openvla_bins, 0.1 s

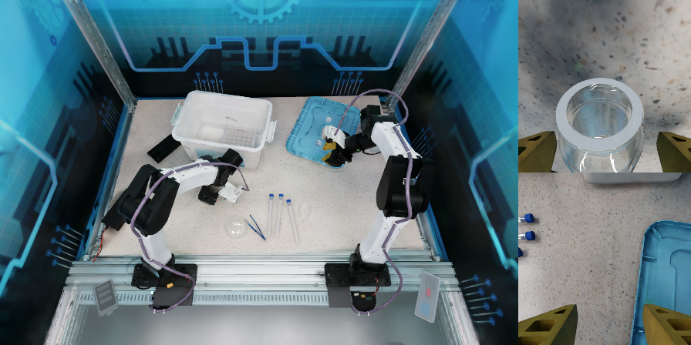R 231 -65 988, -68 23 70, 20 -85 48, 40. L -176 61 1040, -28 24 93, -34 88 -33, 63. Camera 959, 0 -50 -87

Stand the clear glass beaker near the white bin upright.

128 128 128 128 128 128 111 128 128 128 128 128 128 151
